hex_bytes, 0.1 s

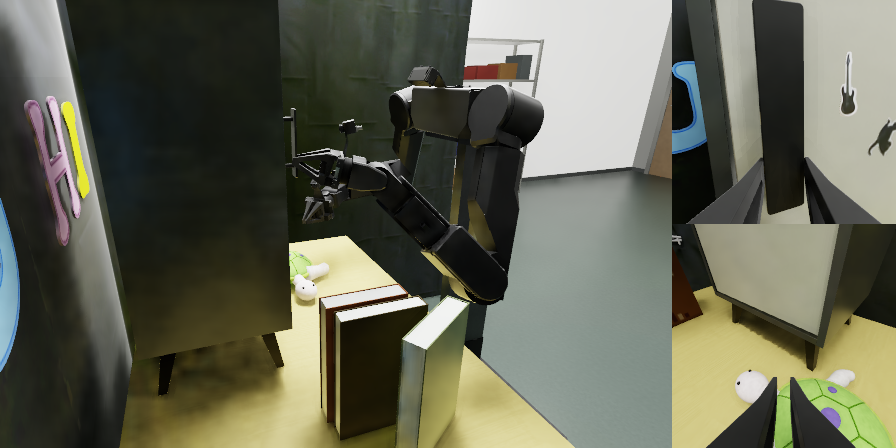R -97 437 1232, -49 27 -83, -86 1 52, 10. L -79 164 837, -98 -22 -3, -3 1 100, 29. Camera 651, 0 34 94, 100 0 0

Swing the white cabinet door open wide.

90D7D57918D08A87C2F4A800800800800800800FFF
